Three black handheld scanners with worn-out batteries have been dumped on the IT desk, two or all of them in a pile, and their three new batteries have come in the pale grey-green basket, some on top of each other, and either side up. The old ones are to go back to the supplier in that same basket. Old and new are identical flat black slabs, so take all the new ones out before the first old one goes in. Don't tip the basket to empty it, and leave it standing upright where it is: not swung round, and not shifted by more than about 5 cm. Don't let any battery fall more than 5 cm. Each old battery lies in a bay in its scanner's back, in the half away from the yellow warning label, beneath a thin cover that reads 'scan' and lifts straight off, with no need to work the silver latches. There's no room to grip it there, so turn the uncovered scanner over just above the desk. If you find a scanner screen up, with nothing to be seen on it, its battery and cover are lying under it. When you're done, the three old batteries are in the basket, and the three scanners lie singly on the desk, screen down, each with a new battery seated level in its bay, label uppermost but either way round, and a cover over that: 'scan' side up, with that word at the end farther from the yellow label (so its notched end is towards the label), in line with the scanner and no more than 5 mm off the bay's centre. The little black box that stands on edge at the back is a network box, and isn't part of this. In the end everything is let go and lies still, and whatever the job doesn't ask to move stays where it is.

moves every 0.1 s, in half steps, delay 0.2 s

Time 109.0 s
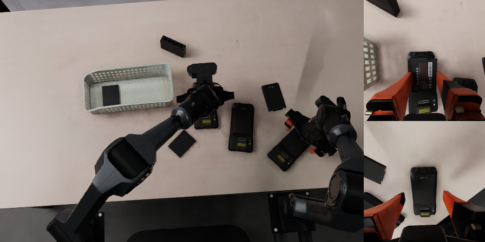C574 R583762307500600500568501427085 L513769342507593536599490506051

L498508496
L497506494
L497504490
L495502490
L497496490
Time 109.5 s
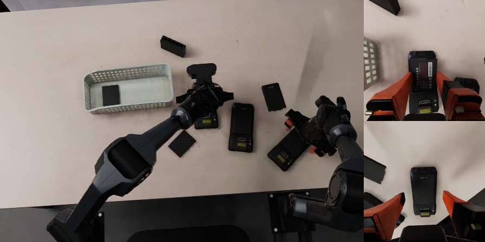C574 R583762307500600500568501427085 L512770341506594535599491506051

L499492492
L500490494
L500490494
L502490494
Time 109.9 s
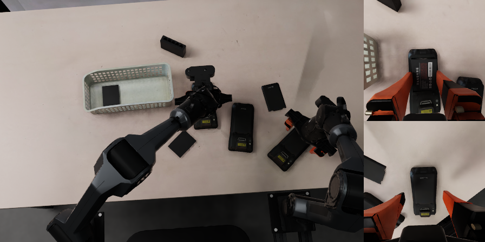C574 R583762307500600500568501427085 L511771341506593535599491506051

L502490494
L502492496
L500494498500502500514
L500496500500502500511
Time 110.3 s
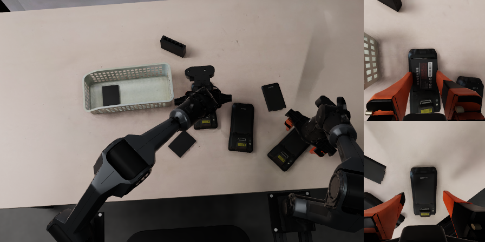C574 R583762307500600500568501427085 L511771341506593535599491507051

L500498500500502500508
hold
hold
L498504498
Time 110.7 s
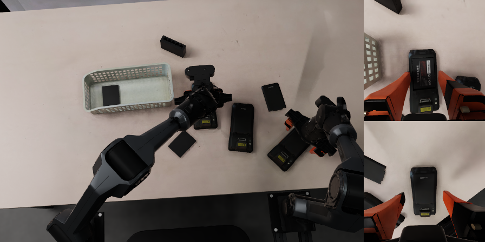C574 R583762307500600500568501427085 L511770341507593536599490506061

L498490498500500502511
L496474498498500500511
L496462500498500500506
L500456502
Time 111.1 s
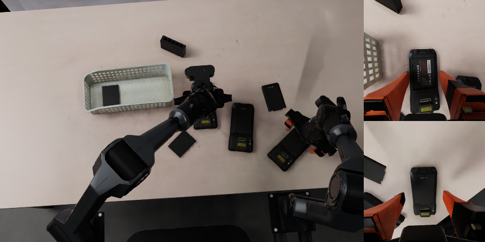C574 R583762307500600500568501427085 L511769340506593535599491506071

L502468502
L500482502
L500494502
L500496502
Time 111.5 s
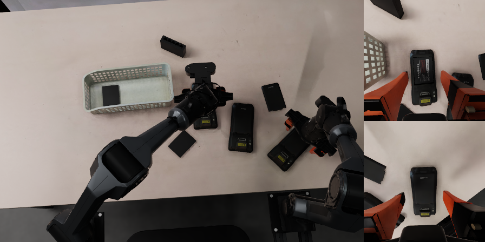C574 R583762307500600500568501427085 L511764340506594535599491505071

L500496502
L500496502
L500496502
L500496504
L500498504
hold
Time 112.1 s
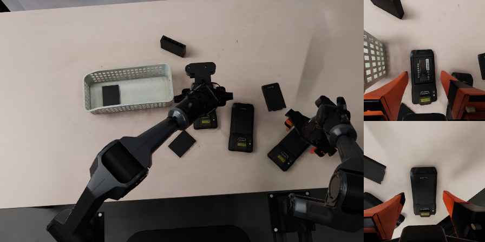C574 R583762307500600500568501427085 L511764340506594535599491505071

hold
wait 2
R485500515500490500495 L494480500
R469498530500480500495 L490458501
R433496553500460500500 L455428510502498500500
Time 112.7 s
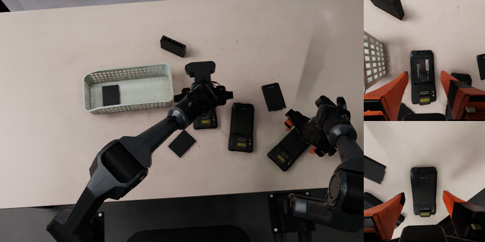C574 R583762307500600501569501427084 L511763340507594535599491506071

R406496567498446500500 L426410518504496500500
R380498564496436500500 L394410521506496500500
R367500559496434500500 L374422520504496500500
R360504541496436500500 L363436507504496502500
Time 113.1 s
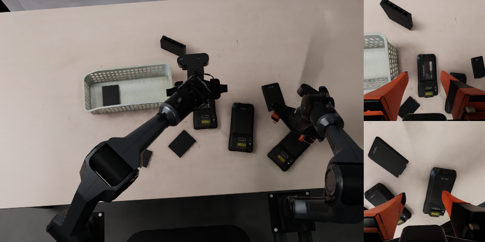C574 R570761317500600502585501448081 L502749343507593537599490507071

R361506529498438500500 L364442499504496502500
R389508513498452500500 L364444489506496502500
R417508505496466500500 L367446483508498501500
R456506498496482500500 L368450473508498501500
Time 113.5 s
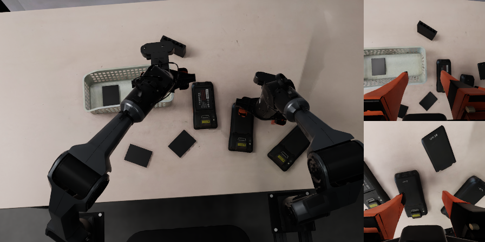C574 R550761323500600502597501477081 L481739344504592538599491510071

R480506496496492500500 L368454465510496501500
R492506495 L371460453510496501500
R496506498 L374466445510496503500
R498506498 L379474434510496503500
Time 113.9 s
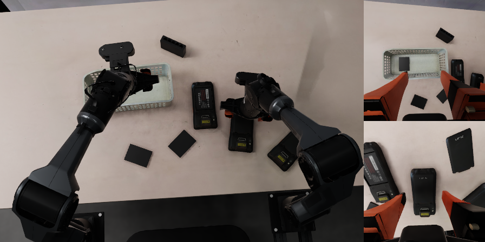C574 R543761324500600502599501488081 L455729338502591542599492513071

R498506498 L382480424512496505500
R498504498 L387490412512496505500
L393496407513494507500
L402508398513494509500
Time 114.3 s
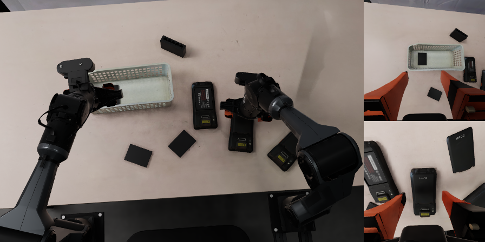C574 R542762323500600501599500488081 L437725327499589546598493516071

L411518392513492511500
L426540396513492511500
L440560403511494511500
L463566439509496509500
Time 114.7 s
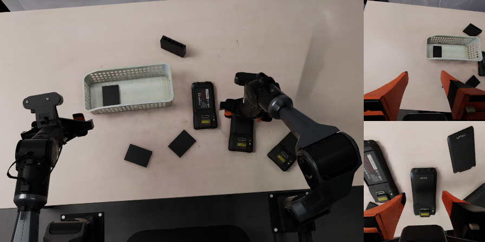C574 R542762323500600501599500488081 L418727306491585551598498521071

L480562470507498507500
L494536496506500502500
L498514504
L497502508
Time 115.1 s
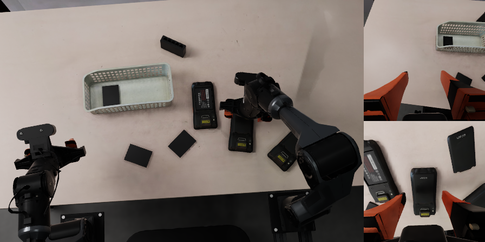C574 R542762323500600501599500488081 L413737297487584553597501523071

L500500506
L500502506
L500502506
L500502504
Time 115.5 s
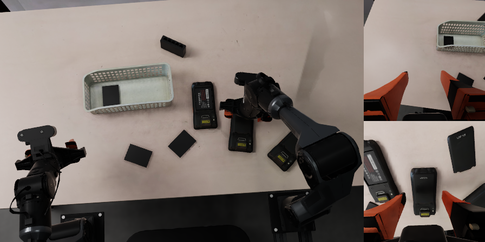C574 R542762323500600501599500488081 L413737297487584553597501522071

hold
hold
hold
hold
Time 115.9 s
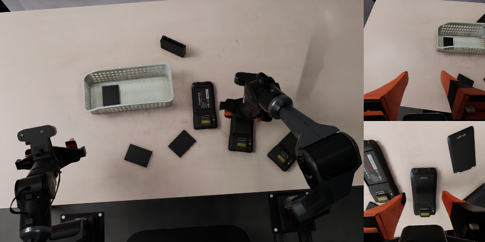C574 R542762323500600501599500488081 L413737298487583555597500523071

hold
R502520502
R502540502
R502544500
R500540500
R500524500
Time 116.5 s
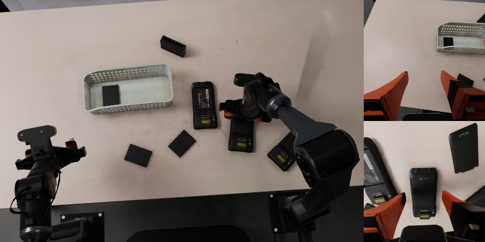C574 R542765323500600499599500488081 L413737298487583555597500523071

R500514502
R502506500
R502504498
R502504498
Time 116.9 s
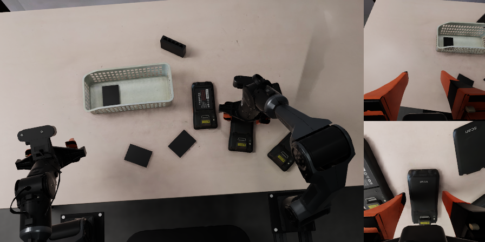C574 R542768323500600500599500488081 L413737298487583555597500523071

R500504498
hold
hold
hold
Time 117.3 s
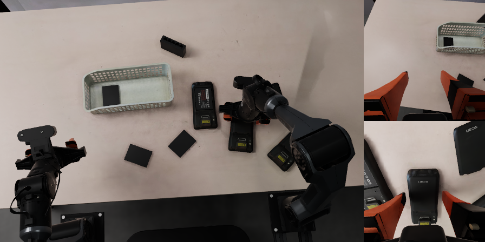C574 R543769323500600500599500488081 L413737298487583555597500523071

hold
hold
R500500500500502500460
R500500500500502500460
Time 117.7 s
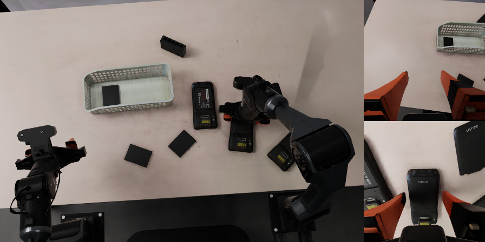C574 R543769323500600500599500488081 L413737298487583555597500523071

R500500500500500500474
R500500500500500500482
R500500502500500500482
R500500500500502500482
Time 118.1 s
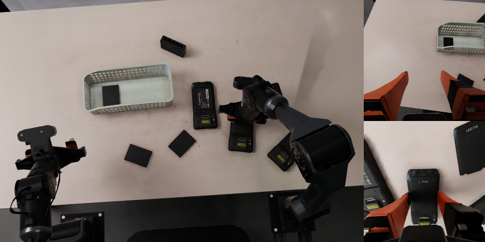C574 R543769323500600500599500488059 L413737298487583555597500523071

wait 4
R502480500
R504460500
R487440513500496500490
R468426527500494500490
R427448556502486500490
R394476573502482500490
R375510576500480500490
